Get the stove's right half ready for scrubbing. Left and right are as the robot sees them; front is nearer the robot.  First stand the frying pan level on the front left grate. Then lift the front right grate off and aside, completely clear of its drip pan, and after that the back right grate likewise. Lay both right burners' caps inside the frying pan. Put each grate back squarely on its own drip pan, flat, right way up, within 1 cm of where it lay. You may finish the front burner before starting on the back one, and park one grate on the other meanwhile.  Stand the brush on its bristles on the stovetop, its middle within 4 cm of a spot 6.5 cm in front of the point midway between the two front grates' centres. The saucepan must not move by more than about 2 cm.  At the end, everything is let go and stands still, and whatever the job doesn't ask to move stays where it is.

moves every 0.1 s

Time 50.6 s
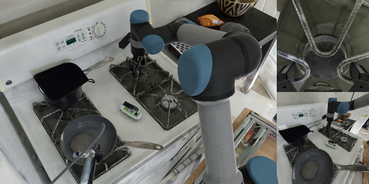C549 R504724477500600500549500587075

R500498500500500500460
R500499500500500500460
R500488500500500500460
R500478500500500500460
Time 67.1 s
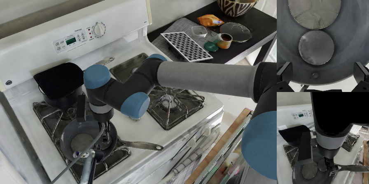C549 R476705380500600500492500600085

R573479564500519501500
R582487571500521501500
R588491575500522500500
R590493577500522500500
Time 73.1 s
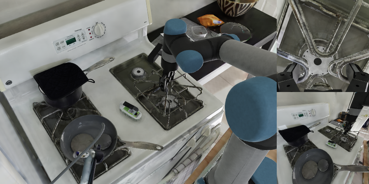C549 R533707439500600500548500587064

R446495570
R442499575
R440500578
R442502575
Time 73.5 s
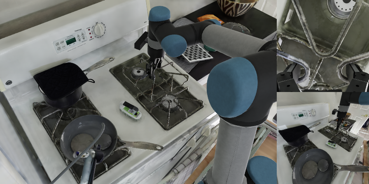C549 R520706457500600500548500588064

R445502572
R452506563
R458510554
R470525539
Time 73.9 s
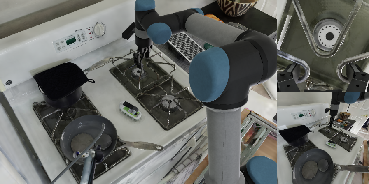C549 R508707472500600500548500588064

R479538526
R488545514
R494548507
R497542503
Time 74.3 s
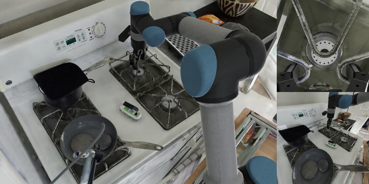C549 R504716477500600500548500588064

R499536501
R500525500
R500517500
R500511500
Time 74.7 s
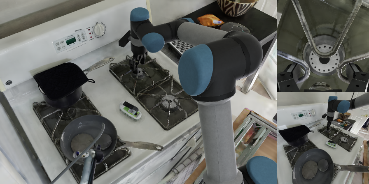C549 R504722477500600500548500588064

R500507500
R500505500
R500504500
R500503500
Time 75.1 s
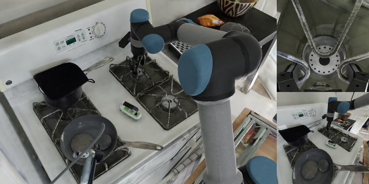C549 R504723477500600500548500587064

hold
hold
hold
hold
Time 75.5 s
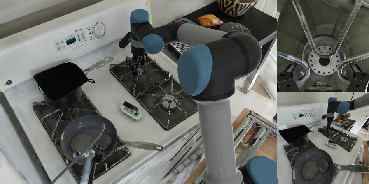C549 R504724477500600500549500587064

R500499500500500500514
R500500500500500500507
R500501500500500500507
R500502500500500500507
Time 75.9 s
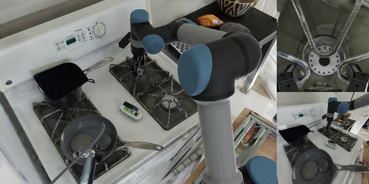C549 R504724477500600500549500587064

R500503500500500500507
R500504500
R500504499
R500503499
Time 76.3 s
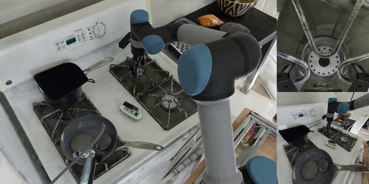C549 R504724477500600500549500587071

R500503499
R500502499
R500502499
hold
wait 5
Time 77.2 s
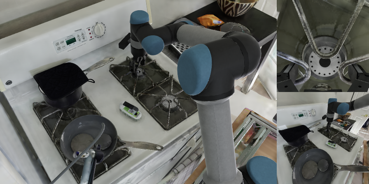C549 R504725477500600500549500587071

R500489500500500500514
R500479500500500500514
R500461497500500500514
R499445495501500500514
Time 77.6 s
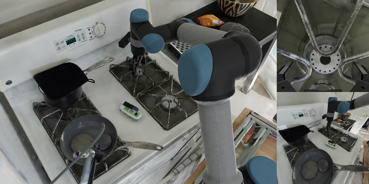C549 R504722477500600499549501587082

R497442479501501500506
R495443463
R491450440
R489457422501502500500
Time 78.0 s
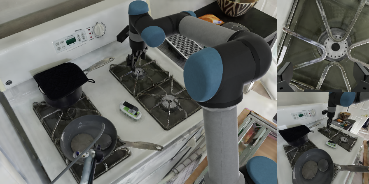C549 R502709469500600500549500587085

R487464407
R487470399500503500500
R487475398
R487480400
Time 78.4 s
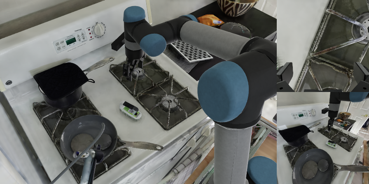C549 R499702446500600500551500586085

R489484408500502500500
R490487416
R492489429
R493491439
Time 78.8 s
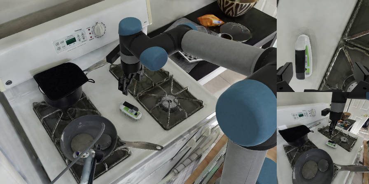C549 R496700425500600499552500585085

R495493453501501500500
R496494464
R498495476
R499496486
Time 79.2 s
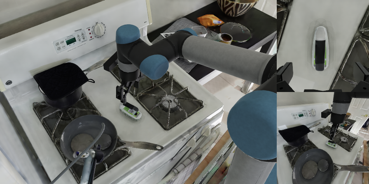C549 R495699416501600500553500585085

R499496493
R500496497
R500496499
R500497499
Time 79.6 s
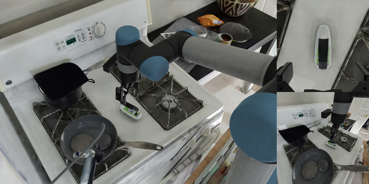C549 R495698414501600500553500585085

R500497500
hold
hold
hold
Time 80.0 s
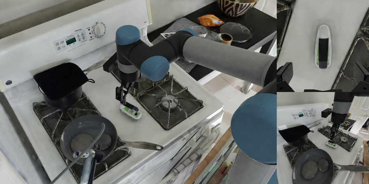C549 R495698414500600500553499585085

hold
hold
R501512500499502500460
R501523500499504500460
R502534500499505500460
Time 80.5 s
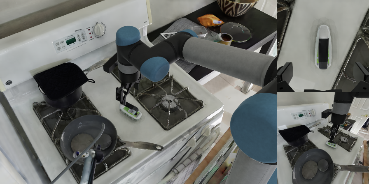C549 R495700414500600500554500584080

R502542500499506500490
R502543499500505500467
R502541499500503500481
R501536499500502500495
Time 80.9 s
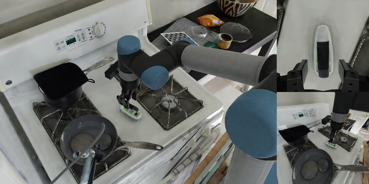C549 R496709414500600500557500582044

R501531500
R501524500
R501518500
R501513500
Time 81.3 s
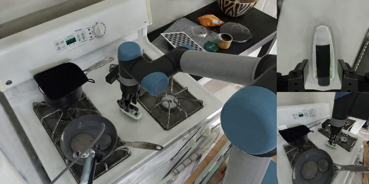C549 R496714414500600500557500582042

R501509500
R501506500
R501505500
R501504500
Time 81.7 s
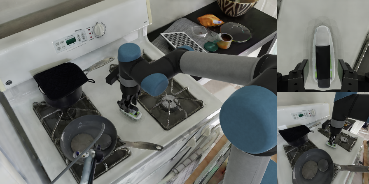C549 R496715414500600500557500582042

R501504500
R500503500
hold
hold
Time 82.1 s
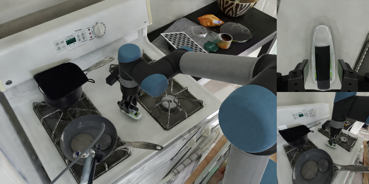C549 R496716414500600500557500582042

hold
hold
hold
R500498500500500500460
R500498500500500500460
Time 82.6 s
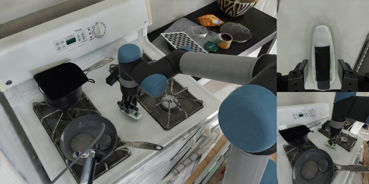C549 R496716414500600500558500582042

R500498500500500500460
R500498500
R500497500500500500468
R500497500500500500481
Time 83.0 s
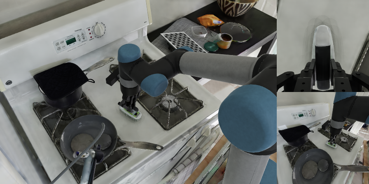C549 R496716414501600500558500582019

R501488497500500500482
R502480495500500500482
R510479479500506500490
R518480464500511500490
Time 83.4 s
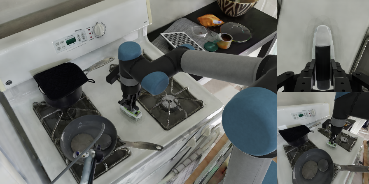C549 R497713412501600500559500581019

R525487451500515500490
R529493441500518500490
R528504444500517500490
R525513450500515500490
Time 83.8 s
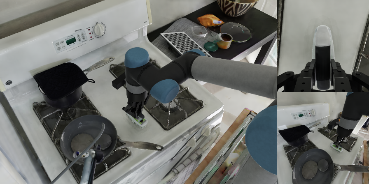C549 R503710400500600500569500572018

R518519464500511500490
R512522476500507500490
R506517486500503500490
R503512493
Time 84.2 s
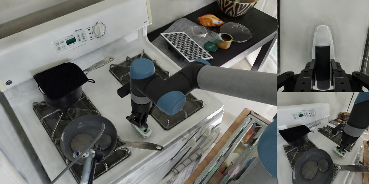C549 R507714393501600500574500567018

R501508496
R501505498
R500504498
R500503498
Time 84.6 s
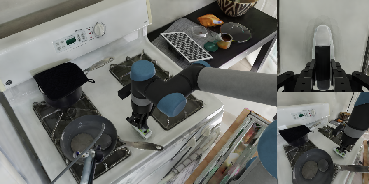C549 R507715393500600500574500567018

R500503498
R500502499
hold
hold
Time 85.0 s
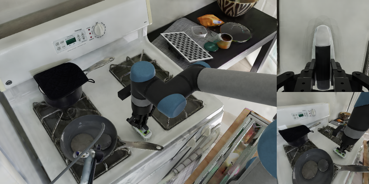C549 R507716393500600500574500567018

hold
hold
R500500500500500500540
R500500500500500500540
R500488500500500500540
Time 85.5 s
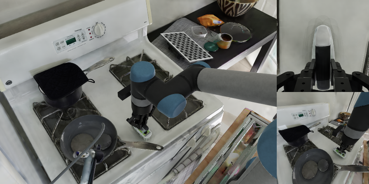C549 R507716393500600500574500567018

R500477500500500500540
R500456500500500500540
R500439501500500501540
R500432501501500501533
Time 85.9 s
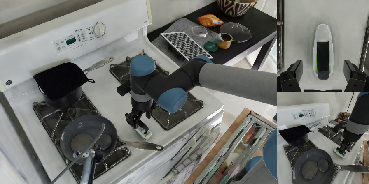C549 R507710392501600499574500567058

R500430500501500501527
R500438500501501501524
R501446500501501500513
R501462500
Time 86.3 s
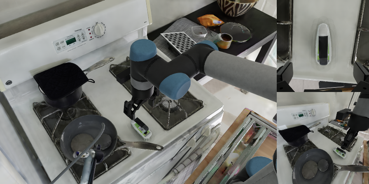C549 R507695393500600500574500567085

R501475500
R500485500
R500491500
R500494500
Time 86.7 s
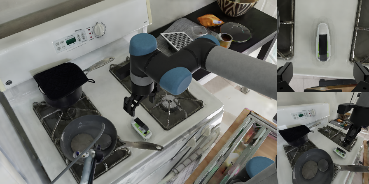C549 R507689393501600500575500567085

R500496500
R500498500
hold
hold
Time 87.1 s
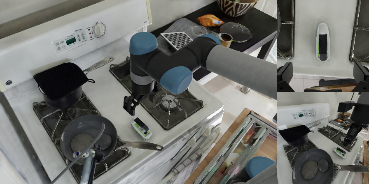C549 R507688392500600500575500567085

hold
hold
hold
hold
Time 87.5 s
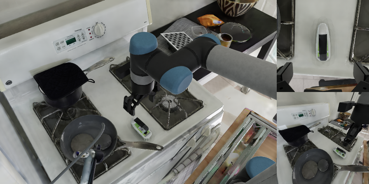C549 R507688393500600500575500567085

hold
hold
hold
hold
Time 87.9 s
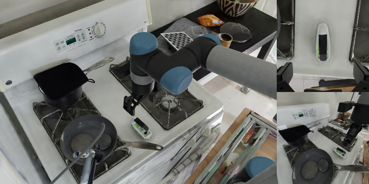C549 R507688393500600500575500567085

hold
hold
hold
hold
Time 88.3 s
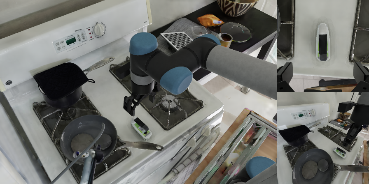C549 R507688392500600500575500567085

done
